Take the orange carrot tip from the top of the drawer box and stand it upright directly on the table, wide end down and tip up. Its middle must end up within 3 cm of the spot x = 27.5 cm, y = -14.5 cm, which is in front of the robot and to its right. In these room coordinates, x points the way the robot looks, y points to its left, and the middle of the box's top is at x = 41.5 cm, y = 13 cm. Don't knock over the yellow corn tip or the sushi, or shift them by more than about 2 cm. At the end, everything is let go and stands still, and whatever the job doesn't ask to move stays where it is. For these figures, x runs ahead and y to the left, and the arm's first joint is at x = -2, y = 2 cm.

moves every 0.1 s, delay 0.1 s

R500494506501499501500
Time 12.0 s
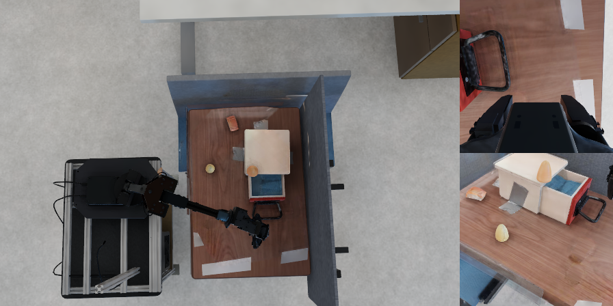C581 R518839243510599492505507600051

R500489512503499502500
R499481524502499502500
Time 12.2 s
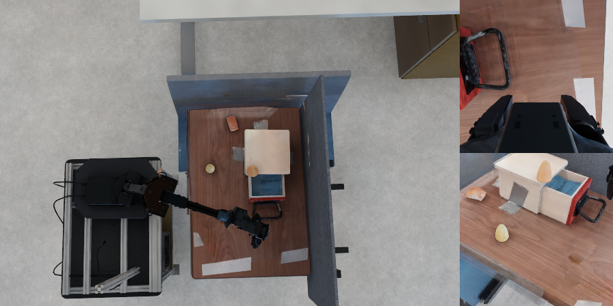C581 R517839243507599493505507600051

R500473535502498501500
R501471552502496501500
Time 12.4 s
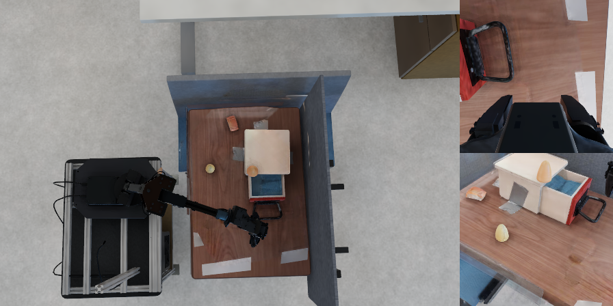C581 R515836246505600494505506600051

R502474560502496500500
R501481565503495501500
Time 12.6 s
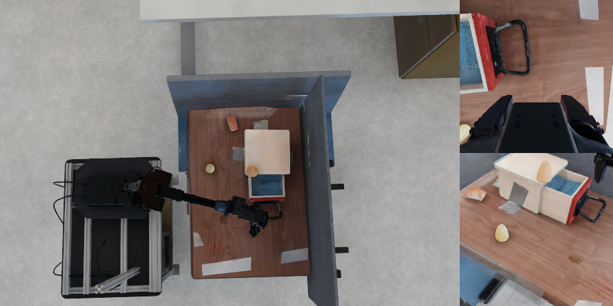C581 R515831254503600494504505600051

R499485566503495501500
R499492562503495501500
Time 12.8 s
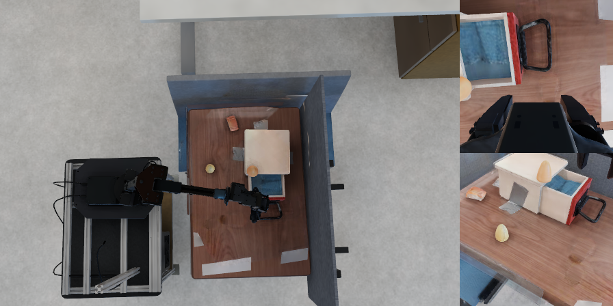C581 R515827264502600495502505600051

R499496558503495502500
R499501549503495502500
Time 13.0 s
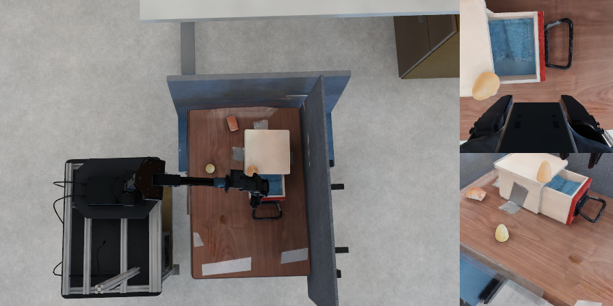C581 R515826274502600496500504600051

R498504542503495502500
R498506532503497502500
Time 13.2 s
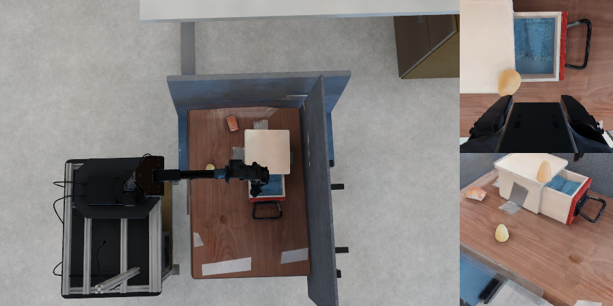C581 R515826282501600497497503600051

R499506525
R499504516
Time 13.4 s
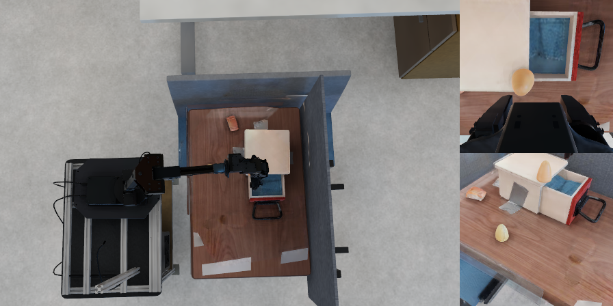C581 R514826286501600498496502600051

R499503510
R500503507
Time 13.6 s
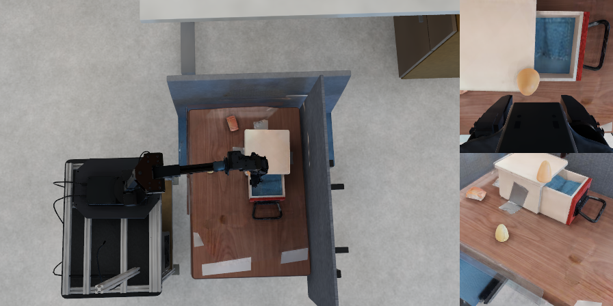C581 R514826288501600498495502600051

R500503506
R499503506
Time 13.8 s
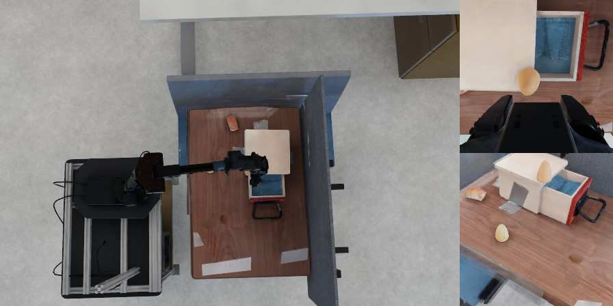C581 R514826288501600499495501600051

R500502505
R500501503
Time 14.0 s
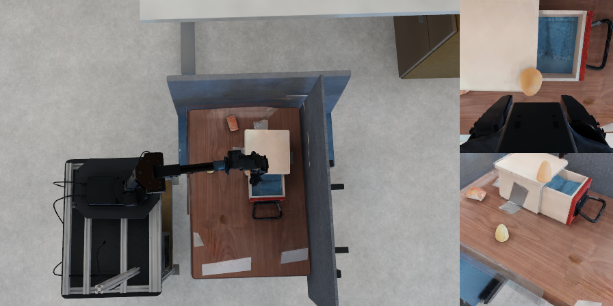C581 R514826289501600499495501600051

hold
hold
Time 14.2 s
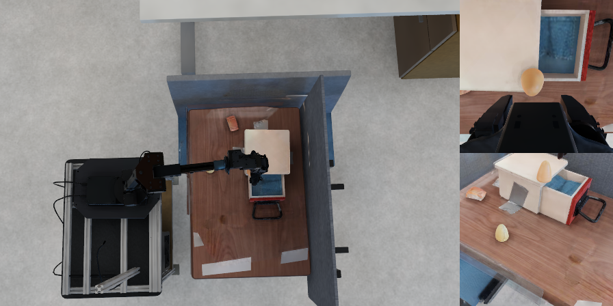C581 R514827289500600500495500600051

hold
R501508503
R501516505
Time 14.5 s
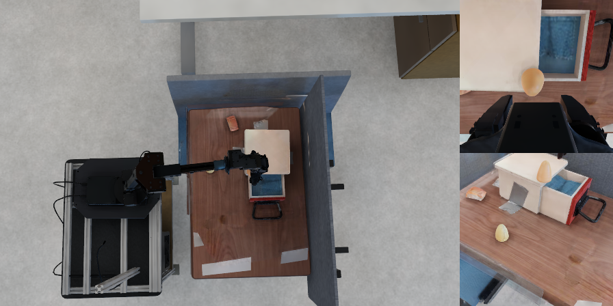C581 R514827289501600500495500600051

R500522504
R498524502
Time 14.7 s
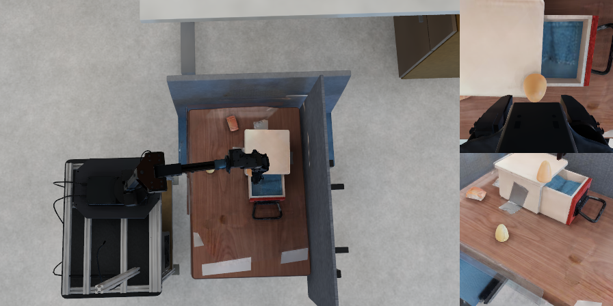C581 R516829290503600500495500600051

R497523500
R497520499
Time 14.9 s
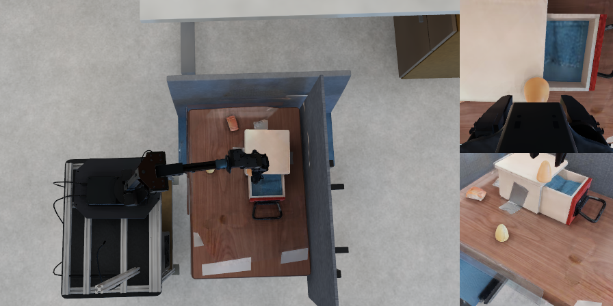C581 R516833291502600500495500600051

R498516500
R498513500
